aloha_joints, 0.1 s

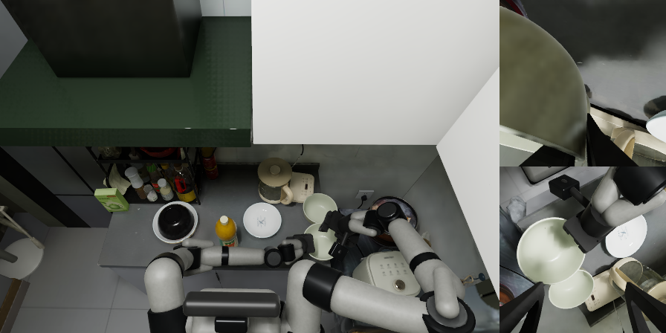R joints -42 116 -44 -130 -26 -54 -29, 279 -287 328, 11 34 -94, 40 85 35, 69. L joints -29 2 -86 -91 -93 11 -63, 345 -238 106, 53 -33 -78, 5 93 -36, 8. Camera -108 -43 1290, 56 2 -83, 1 -100 -2
[-0.501, 0.036, -1.495, -1.594, -1.623, 0.190, -1.100, 0.09, -0.741, 2.024, -0.761, -2.271, -0.446, -0.937, -0.510, 0.76]

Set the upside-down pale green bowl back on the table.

[-0.475, 0.124, -1.449, -1.694, -1.541, 0.199, -1.010, 0.00, -0.741, 2.024, -0.761, -2.271, -0.446, -0.937, -0.510, 0.77]
